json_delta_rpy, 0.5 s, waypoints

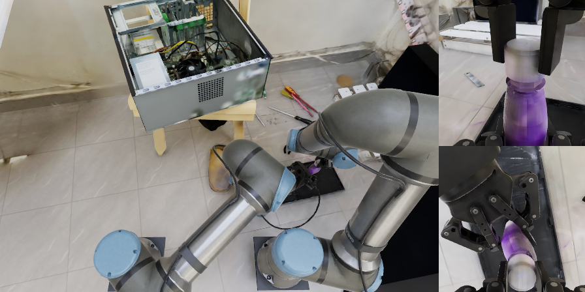R 401 -463 181, 0 0 -100, 100 0 0, 30. L 399 -462 97, 48 -79 -37, -85 -52 0, 37. Camera -113 -17 1182, 51 -2 -86, -1 -100 2

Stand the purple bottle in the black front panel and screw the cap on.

{"right": {"position": {"x": -0.2, "y": 0.0, "z": -5.1}, "rotation": {"roll": 0.0, "pitch": 0.0, "yaw": -8.1}, "grip": 0.01}, "left": {"position": {"x": 0.2, "y": 0.1, "z": -0.1}, "rotation": {"roll": 0.0, "pitch": 0.0, "yaw": 0.1}, "grip": 0.00}}
